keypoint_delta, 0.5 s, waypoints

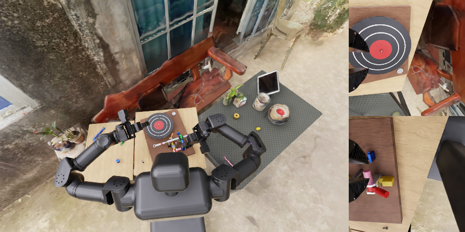R 52 1165 402, -44 88 -16, -83 -47 -29, 22. L -207 1040 516, 41 72 56, 83 -55 9, 26. Camera 1300, -2 87 49, 100 2 0

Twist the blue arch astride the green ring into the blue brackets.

R501501499495497500503501503 L389503575430500543475506499
